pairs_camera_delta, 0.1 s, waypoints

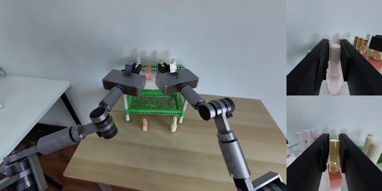R 88 -129 620, -35 -61 72, 94 -23 26, 15. L -29 -124 608, 34 -61 72, 94 23 -25, 17. Base. Head 0 42. Camera 613, -1 -74 -67

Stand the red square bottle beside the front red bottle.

R: position x=+1 y=-2 z=+10 rotation rx=+0.0 ry=-0.2 rz=+0.1 grip=-4 | L: position x=+0 y=-1 z=+10 rotation rx=+0.0 ry=+0.0 rz=+0.1 grip=-3 | base forward=+0 left=+0 turn_left=+0.0 | head pan=+0.0 tilt=-0.4
